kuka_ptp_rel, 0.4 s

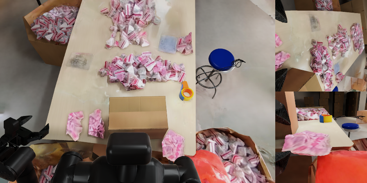R joints 43 -2 6 -70 -104 -7 48, 120 -270 69, 92 -16 -36, -36 7 -93, 59. L joints 23 26 72 -152 -5 74 -94, 273 446 545, 77 -28 -58, -37 -93 -4, 95. Camera -37 -33 1547, 43 0 -90, 2 -100 1

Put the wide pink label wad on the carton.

R: PTP_REL {A1 -2.50, A2 0.14, A3 0.18, A4 4.28, A5 -0.39, A6 0.35, A7 1.71}
R: GRIP(60.1)
